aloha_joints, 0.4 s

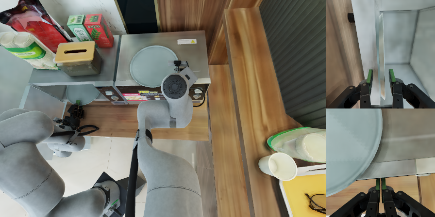R joints 29 24 2 -98 -2 148 4, 663 171 275, 38 22 -90, 49 -87 0, 1. L joints 52 42 21 -137 -142 86 79, 324 720 69, 88 47 -3, 3 2 100, 32. Camera 366 -9 956, 24 25 -94, 55 -83 -8
[0.900, 0.735, 0.361, -2.387, -2.473, 1.495, 1.383, 0.38, 0.510, 0.413, 0.031, -1.706, -0.031, 2.578, 0.074, 0.02]

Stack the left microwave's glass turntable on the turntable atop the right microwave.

[0.900, 0.735, 0.361, -2.387, -2.473, 1.495, 1.383, 0.38, 0.516, 0.339, 0.023, -1.813, -0.038, 2.643, 0.091, 0.02]
